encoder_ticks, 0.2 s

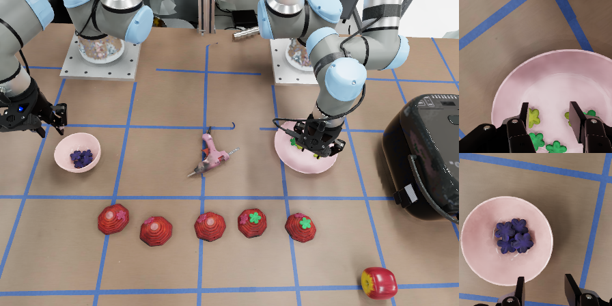R joints 67 -94 128 -125 -89 -33, 417 -400 121, 0 0 -100, 18 -98 0, 43. L joints -84 -95 -128 -46 95 38, 436 311 74, -2 8 -100, -54 -84 -6, 44. Camera 857 11 802, -49 7 -87, 2 100 7
2811,979,3509,626,1037,1670,43,1092,965,591,1527,3126,2482,44

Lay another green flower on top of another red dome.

2811,979,3509,626,1037,1670,44,1149,1056,451,1565,3155,2389,44
